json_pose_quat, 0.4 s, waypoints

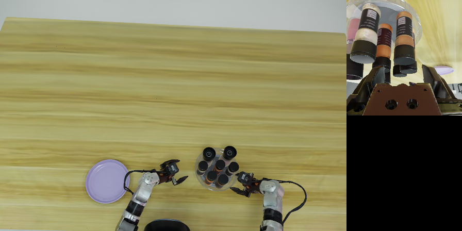R 263 -258 151, 29 62 -72, -91 42 0, 51. L 308 -45 134, 44 -77 -46, 87 50 0, 65. Camera 21 -2 1218, 44 0 -90, 5 -100 2
{"right": {"position": [0.263, -0.258, 0.151], "rotation": [0.313, -0.498, 0.784, 0.200], "gripper": 0.051}, "left": {"position": [0.308, -0.045, 0.134], "rotation": [0.450, 0.428, 0.738, -0.264], "gripper": 0.065}}

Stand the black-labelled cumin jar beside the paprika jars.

{"right": {"position": [0.254, -0.264, 0.202], "rotation": [0.322, -0.490, 0.783, 0.206], "gripper": 0.052}, "left": {"rotation": [0.451, 0.428, 0.737, -0.264], "gripper": 0.066}}
